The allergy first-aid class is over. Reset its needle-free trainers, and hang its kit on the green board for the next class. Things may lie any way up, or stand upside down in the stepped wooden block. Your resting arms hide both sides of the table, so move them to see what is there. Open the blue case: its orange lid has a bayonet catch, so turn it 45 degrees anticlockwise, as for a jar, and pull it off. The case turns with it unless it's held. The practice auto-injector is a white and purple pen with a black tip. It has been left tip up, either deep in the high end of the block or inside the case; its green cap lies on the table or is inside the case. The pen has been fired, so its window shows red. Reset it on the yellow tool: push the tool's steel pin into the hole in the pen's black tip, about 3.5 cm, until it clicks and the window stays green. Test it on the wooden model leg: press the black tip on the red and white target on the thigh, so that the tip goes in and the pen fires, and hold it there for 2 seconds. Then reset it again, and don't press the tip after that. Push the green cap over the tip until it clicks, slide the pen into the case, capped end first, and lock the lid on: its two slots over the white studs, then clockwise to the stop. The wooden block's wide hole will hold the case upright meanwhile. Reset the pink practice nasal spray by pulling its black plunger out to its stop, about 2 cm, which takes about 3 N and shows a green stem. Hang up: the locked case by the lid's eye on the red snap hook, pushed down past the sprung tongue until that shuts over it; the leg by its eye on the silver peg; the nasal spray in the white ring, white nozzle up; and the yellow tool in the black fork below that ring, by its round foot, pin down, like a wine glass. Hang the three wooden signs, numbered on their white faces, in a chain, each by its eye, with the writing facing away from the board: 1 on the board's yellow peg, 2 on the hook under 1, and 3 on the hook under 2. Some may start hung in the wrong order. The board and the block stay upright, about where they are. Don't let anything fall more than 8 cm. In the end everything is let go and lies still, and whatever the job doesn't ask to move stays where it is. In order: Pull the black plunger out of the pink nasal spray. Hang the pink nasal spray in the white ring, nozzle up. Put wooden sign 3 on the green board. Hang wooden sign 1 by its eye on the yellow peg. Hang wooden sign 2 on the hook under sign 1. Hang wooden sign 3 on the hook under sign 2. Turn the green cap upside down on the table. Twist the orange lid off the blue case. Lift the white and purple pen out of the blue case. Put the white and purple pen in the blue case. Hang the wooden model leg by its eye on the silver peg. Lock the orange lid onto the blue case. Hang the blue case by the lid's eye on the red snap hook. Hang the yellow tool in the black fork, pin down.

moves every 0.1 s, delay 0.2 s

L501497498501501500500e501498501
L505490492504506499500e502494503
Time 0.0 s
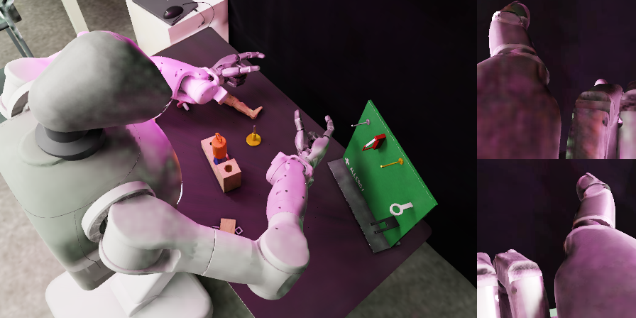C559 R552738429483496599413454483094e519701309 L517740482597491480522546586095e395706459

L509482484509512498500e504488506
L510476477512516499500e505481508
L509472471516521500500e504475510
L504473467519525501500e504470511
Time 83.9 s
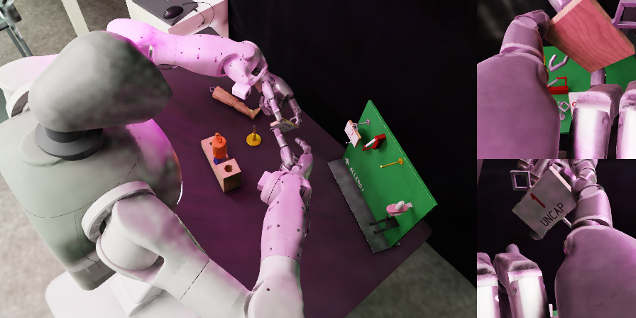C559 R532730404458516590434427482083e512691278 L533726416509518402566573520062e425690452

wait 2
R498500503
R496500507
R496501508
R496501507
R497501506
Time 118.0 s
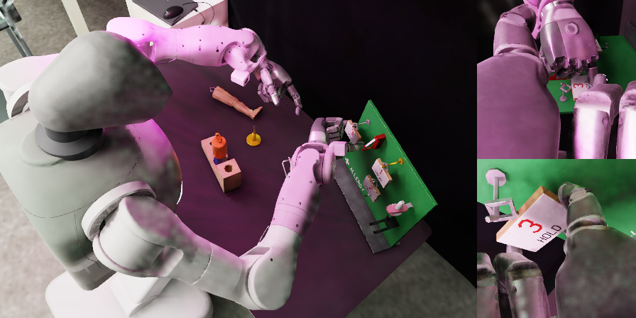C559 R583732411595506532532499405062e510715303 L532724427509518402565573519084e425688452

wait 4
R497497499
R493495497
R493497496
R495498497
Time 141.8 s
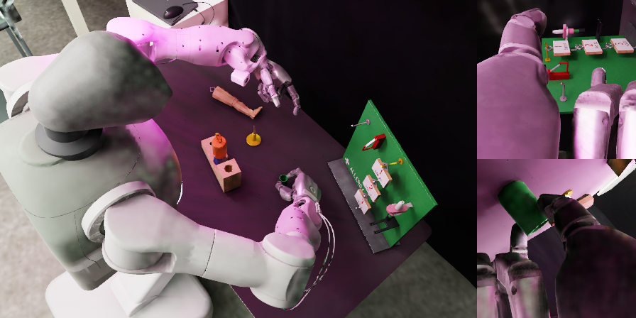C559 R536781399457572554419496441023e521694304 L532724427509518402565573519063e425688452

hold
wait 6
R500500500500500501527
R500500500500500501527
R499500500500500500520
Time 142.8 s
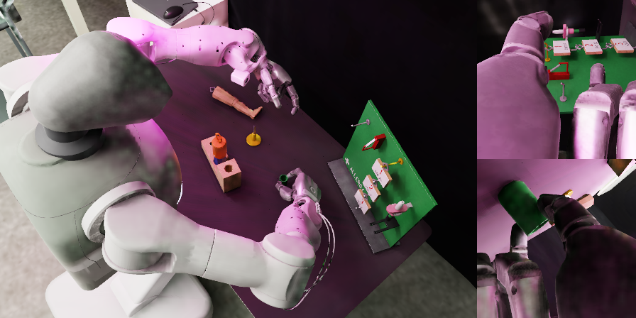C559 R537781399457572554419495441025e521694304 L532724427509518402565573519057e425688452

hold
hold
hold
hold
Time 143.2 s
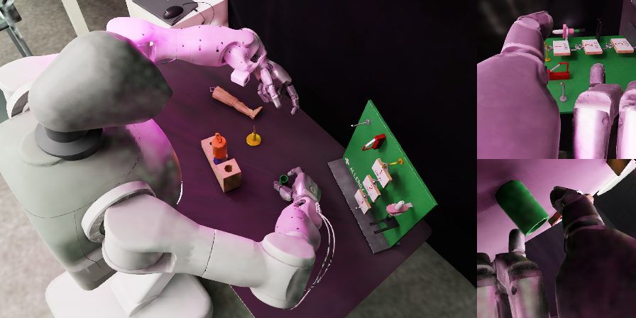C559 R536781399457572554419495441045e521692302 L532724427509518402565573519057e425688452

R504478495500500500507
R508455490500500500507
R512448488500501499510
R511447488500501500507
R511447488500500500509
R511447488500500499507
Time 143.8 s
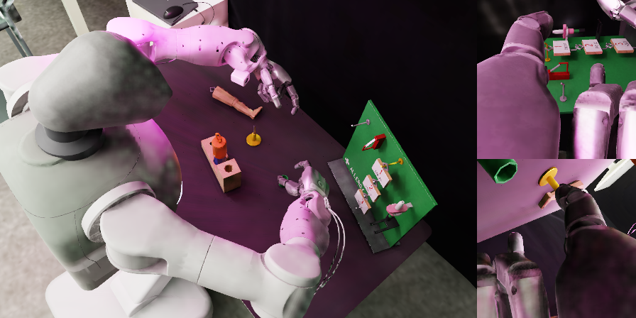C559 R539763395457572554419495441055e520684294 L532724427509518402565573519057e425688452

R506471493
R502494498
hold
hold
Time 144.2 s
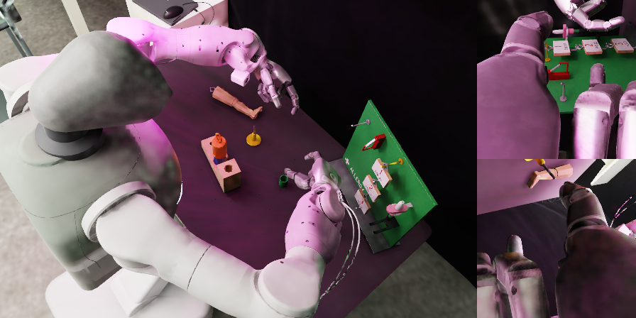C559 R543746391457573554419496441062e518677284 L532724427509518402565573519057e425689452

L498503502500499500500e496502502
L494513506502497500500e490505506
L487527512506495501500e483509509
L480537517509494501500e475513512
L474543522511493500500e468516513
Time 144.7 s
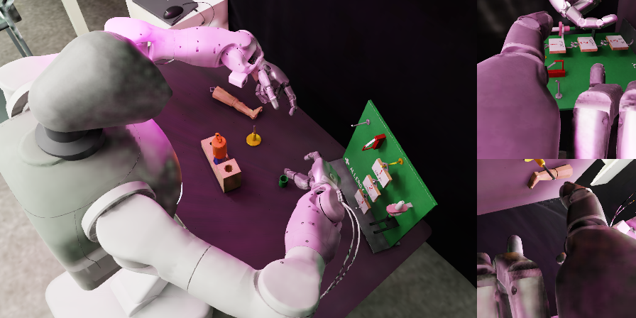C559 R543747391457573554419496441062e518677284 L530728428512521403565573524057e422690454

L468546524513492499500e461516513
L462546525515492498500e454515513
L457541524517492497500e450513511
L454534522519493494500e446510508
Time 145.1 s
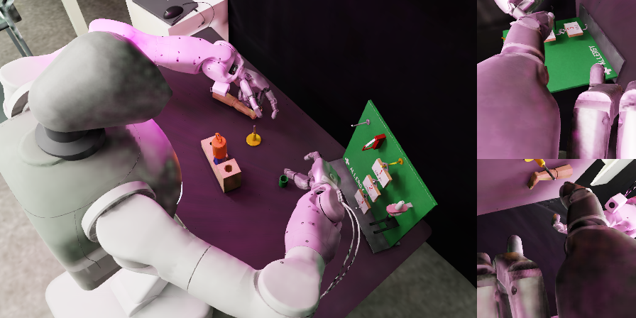C559 R543747391457573554419496441062e518677284 L517747437522539411562565544057e406696460

L453525519519494492500e445505505
L454515514519496491500e446500502
L456506509519498490500e448496499
L459497504517499489500e452491497
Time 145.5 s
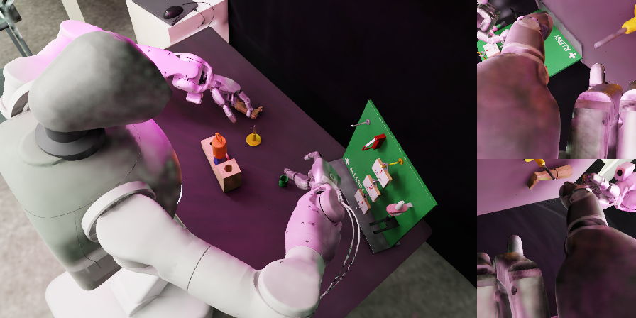C559 R543747391457573554419496441062e518677284 L498760446535560428562542566057e384700463

L463491499516500489500e458488496
L469487496514501490500e464487495
L475486494511501492500e472488495
L482489494508501494500e480490496
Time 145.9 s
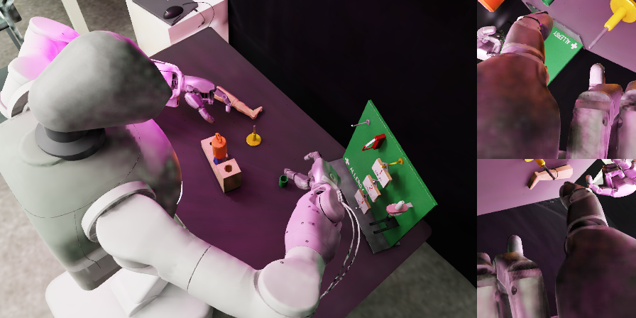C559 R543747391457573554419496441062e518677284 L480757446548570447567510573057e363696461

L490494496504501496500e489494498
L496497499e496498499
hold
hold
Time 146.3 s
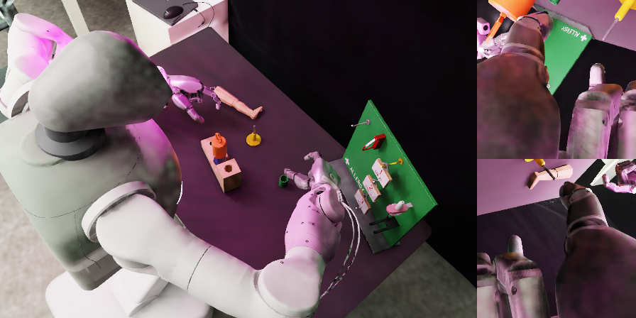C559 R543747391457573554419496441062e518677284 L475753444552571452568500573057e357693460

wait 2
L503511487e505508500
L508530457501500501500e517525497
L510537434e523536493
L507524444498500500500e519529492
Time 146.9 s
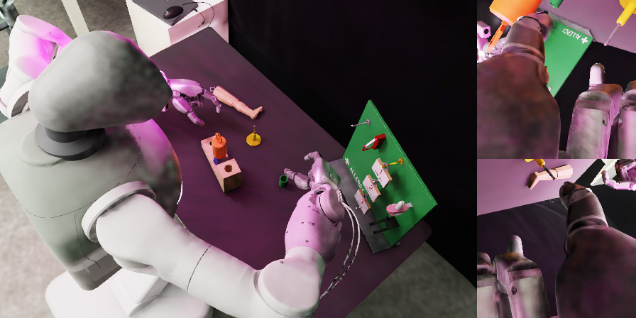C559 R543747391457573554419496441062e518677284 L476758439552571453568499573057e358695460

L503508475e508512496
L501501496
hold
hold
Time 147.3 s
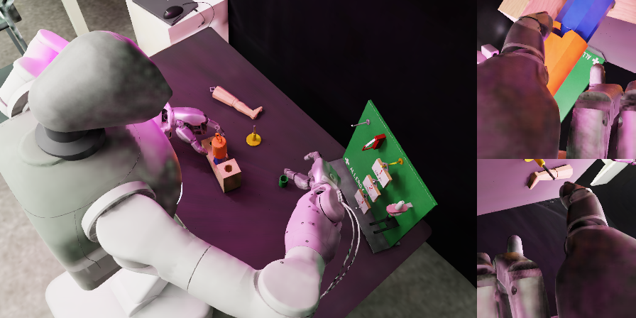C559 R543747391457573554419496441062e518677284 L478766422551571452568500573057e365705458

hold
R497502502e500501501
R487508506499499500500e501505502
R474514511497498500500e501510503
R463518515496497500500e500515504
R454518518497497499500e500519505
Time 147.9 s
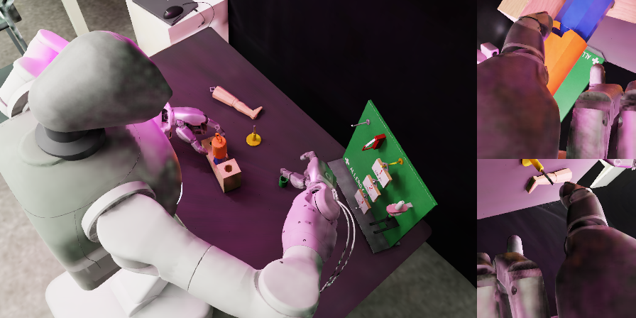C559 R537750393456574551420494440062e518680285 L478766422551571452568500573057e365705458

R448516519e498521504
R446511518500499499500e497524503
R447505517e494526502
R450498515502501500500e492527500
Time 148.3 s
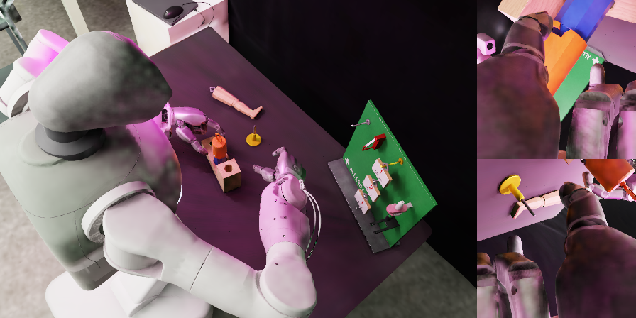C559 R518756400456576548422494438062e517687287 L479766422551571452568500573057e365705458

R455491512504504500500e491525498
R463487510505505500500e490523497
R471485507505505501500e489521496
R479486504504506501500e490517496
